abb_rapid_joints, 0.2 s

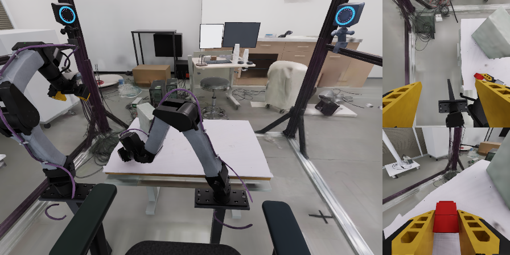R joints 73 117 52 38 25 12, 215 144 47, 65 64 -41, 71 -71 0, 32. L joints 12 78 97 -84 7 10, 273 350 294, 44 -2 -90, 0 -100 3, 93. Camera -435 -211 612, 84 4 -54, 5 -100 0
T_ROB_R: MoveAbsJ [72.8,117.4,52.0,38.4,25.2,12.1], vmax, fine, tool0;
T_ROB_R: g_MoveTo 32.3;
T_ROB_L: MoveAbsJ [12.4,77.5,96.8,-83.9,6.6,10.4], vmax, fine, tool0;
T_ROB_L: g_MoveTo 93.0;

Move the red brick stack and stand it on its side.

T_ROB_R: MoveAbsJ [72.7,120.6,51.2,40.9,25.1,12.1], vmax, fine, tool0;
T_ROB_R: g_MoveTo 0.0;
